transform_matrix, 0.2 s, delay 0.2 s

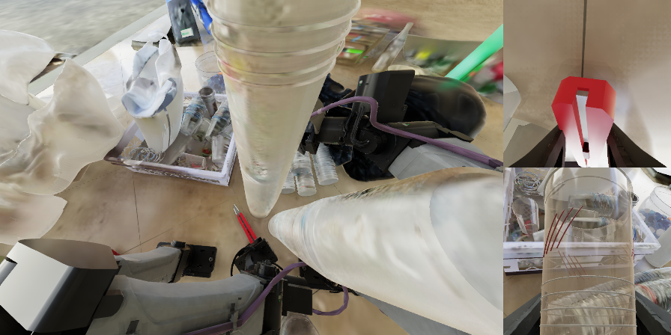R 334 -63 270, 42 82 -38, 90 -33 28, 56. L 52 8 33, 44 8 -89, -57 79 -21, 27. Camera 56 -3 557, 47 7 -88, 7 -100 -4
right matrix: -0.105 0.902 0.419 0.334 0.463 -0.329 0.823 -0.063 0.880 0.280 -0.383 0.270; gripper: 0.056
left matrix: -0.690 -0.573 0.442 0.052 -0.604 0.793 0.084 0.008 -0.398 -0.209 -0.893 0.033; gripper: 0.027

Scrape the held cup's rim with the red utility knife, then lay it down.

right matrix: -0.107 0.902 0.419 0.334 0.461 -0.328 0.824 -0.063 0.881 0.281 -0.381 0.270; gripper: 0.055
left matrix: -0.534 -0.678 0.505 0.095 -0.704 0.687 0.178 0.095 -0.468 -0.261 -0.844 0.094; gripper: 0.016
